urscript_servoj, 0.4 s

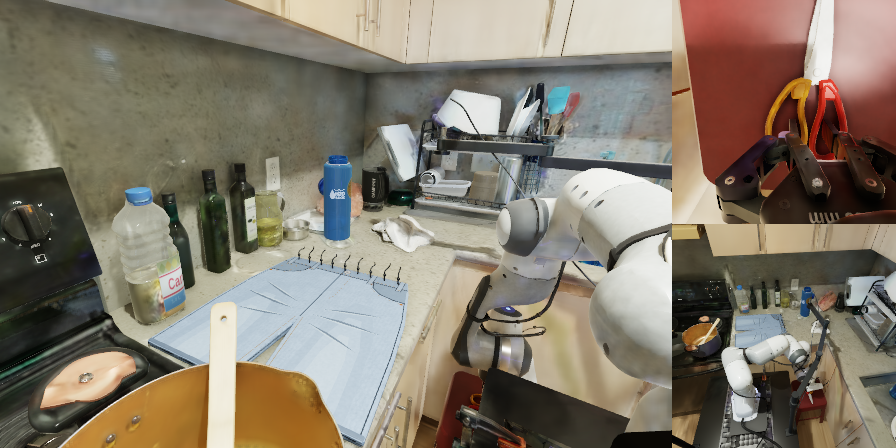R joints -68 80 -1 -95 13 176 -88, 173 -490 -418, 0 0 -100, -10 99 0, 34. Camera 201 372 432, 47 -81 -34, -86 -51 1
servoj([-1.1858, 1.4026, -0.0126, -1.6543, 0.2295, 3.0632, -1.5308])
rq_move(157)

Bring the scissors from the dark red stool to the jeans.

servoj([-1.2074, 1.3991, -0.0104, -1.6671, 0.2342, 3.0734, -1.5283])
